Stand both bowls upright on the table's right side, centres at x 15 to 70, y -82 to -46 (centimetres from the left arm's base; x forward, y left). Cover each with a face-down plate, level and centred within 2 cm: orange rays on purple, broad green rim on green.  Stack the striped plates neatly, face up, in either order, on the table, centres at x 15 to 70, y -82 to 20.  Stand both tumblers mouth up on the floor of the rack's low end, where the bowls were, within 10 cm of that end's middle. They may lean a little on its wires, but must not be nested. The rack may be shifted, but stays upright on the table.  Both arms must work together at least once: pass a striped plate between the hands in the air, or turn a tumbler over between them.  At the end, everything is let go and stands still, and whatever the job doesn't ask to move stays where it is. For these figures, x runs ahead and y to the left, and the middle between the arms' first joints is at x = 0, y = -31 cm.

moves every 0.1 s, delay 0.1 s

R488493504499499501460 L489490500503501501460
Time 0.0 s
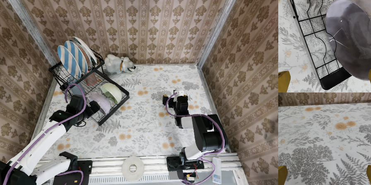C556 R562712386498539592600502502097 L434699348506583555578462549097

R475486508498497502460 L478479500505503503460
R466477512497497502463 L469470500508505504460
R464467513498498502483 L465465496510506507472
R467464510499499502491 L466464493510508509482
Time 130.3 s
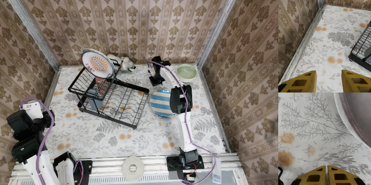C556 R534723414493597521590497543000 L393667330472555579594500534030

R508515479493499497500
R510508476493499497500
R511498476495499497500
R512489478498500498500
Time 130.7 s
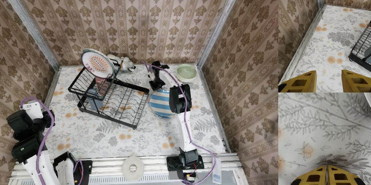C556 R535732410495599515590498544000 L393667330472555579594500534030

R511486479
R510489480
R510493481497499498500
R510497479496499498500
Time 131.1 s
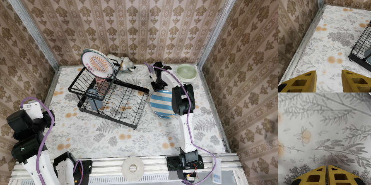C556 R538729407495598517590497543000 L393667330472555579594500534030

R510498477495499498500
R511498474494500498500
R510498474493500498500
R508499476493499498500
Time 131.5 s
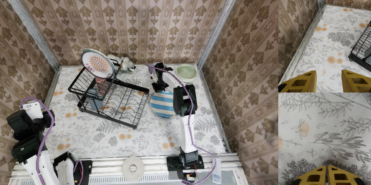C556 R539729405495598518590497543000 L393667330472555579594500534030

R505498482494499498500
R502497487493499498500
R500491491493499498500
R497485495492499498500
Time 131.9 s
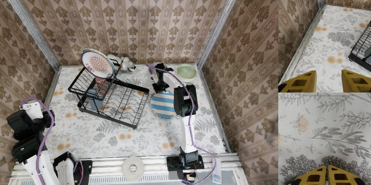C556 R540728405495598518590497543000 L393667330472555579594500534030

R497475493491499498500
R498475485488499497500
R499492477486499497500
R499507476486500497500
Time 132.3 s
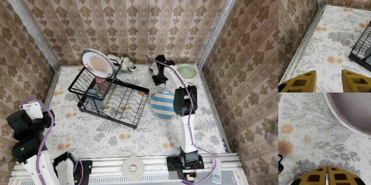C556 R538714412493596526590495543000 L393667330472555579594500534030

R499519477487500497500
R498520481489499498500
R497519486491500499500
R497519485491500499500
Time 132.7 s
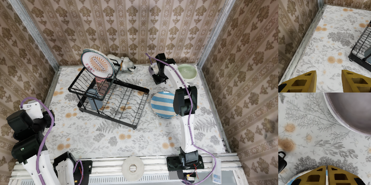C556 R538712411493596526590495543000 L393667330472555579594500534030

R497519485491500499500
R498519485491500498500
R498519485491500498500
R498519484491500498500
R498519485491500498500
R498519485491500498500
R498519484491500498500
R499519484491500498500
R498519484491500498500
R498519484491500498500
R498518485491500498500
R498518484491500498500
R498518484491500498500
R500500500500500500500
hold
R499501498
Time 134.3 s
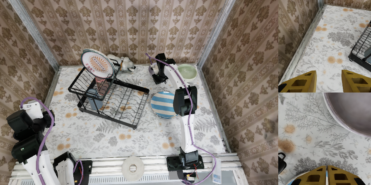C556 R538712412492596527590495543000 L393667330472555579594500534030

R499503494
R500503492496500499500
R500503492496500499500
R484486492503498500522
R468469492510496501522
